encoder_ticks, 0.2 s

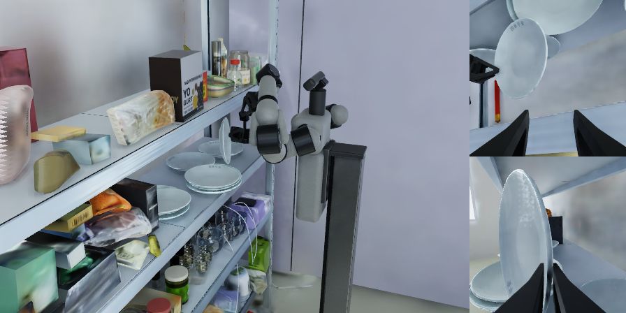R joints 23 48 24 -134 63 7 -65, 398 -151 159, 27 93 26, 96 -27 -4, 8. L joints 21 109 121 -138 40 -53 -83, 237 67 326, 68 -18 -71, 41 90 16, 40. Camera -362 1679 779, 35 -87 -34, -93 -37 0
2312,2595,2326,529,2770,2132,1314,8,2285,3292,3426,483,2508,1446,1102,40

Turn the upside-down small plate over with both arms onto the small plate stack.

2374,2592,2352,490,2852,2182,1302,0,2248,3350,3391,491,2499,1443,1148,35
